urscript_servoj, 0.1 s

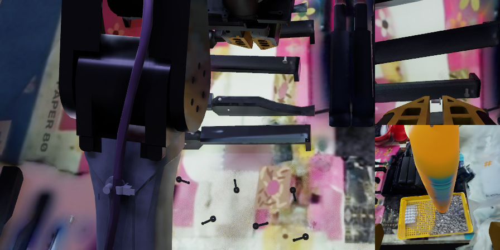R joints -41 40 64 -66 -33 -25, 191 -218 311, 83 0 -56, 0 -100 -1, 93. L joints -8 129 107 -61 0 -2, 460 105 61, 12 -2 -99, -11 -99 0, 7. Camera -109 2 714, 55 22 -81, 12 -98 -18
servoj([-0.7069, 0.7040, 1.1181, -1.1502, -0.5713, -0.4431]) # right
rq_move(0) # right
servoj([-0.1409, 2.2563, 1.8737, -1.0680, 0.0031, -0.0328]) # left
rq_move(237) # left

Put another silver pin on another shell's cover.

servoj([-0.1789, 2.3157, 2.0087, -1.1204, 0.0231, -0.1351]) # left
rq_move(248) # left
